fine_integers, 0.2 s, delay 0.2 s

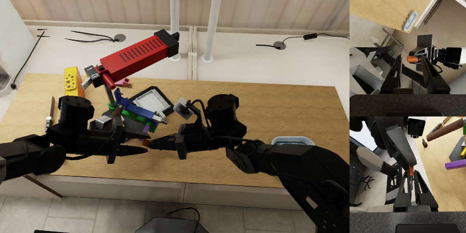R 284 63 248, -8 97 -23, 79 -8 -60, 6. L 284 88 249, 20 -87 -45, 58 -26 77, 33. Camera 40 -6 774, 53 4 -85, 7 -100 0
28355,6345,24768,-16274,-8689,-5802,642,28359,8771,24910,18967,7474,-1902,3322

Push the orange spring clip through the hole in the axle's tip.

28331,6333,24869,-16284,-8693,-5796,0,28368,8751,24726,18978,7552,-1987,656
